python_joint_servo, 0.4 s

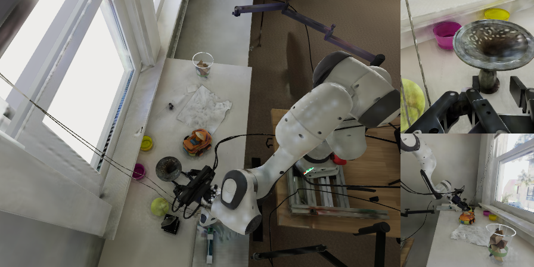R joints 20 7 16 -129 -83 121 -49, 570 199 49, 72 -50 -49, -58 -82 0, 43. Camera 464 476 974, 3 -45 -89, -100 -6 -1
arm.servo_j([0.352, 0.122, 0.288, -2.256, -1.448, 2.119, -0.862])
arm.gripper.move(0.043)

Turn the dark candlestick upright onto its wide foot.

arm.servo_j([0.314, 0.205, 0.253, -2.205, -1.517, 2.171, -0.838])
arm.gripper.move(0.044)
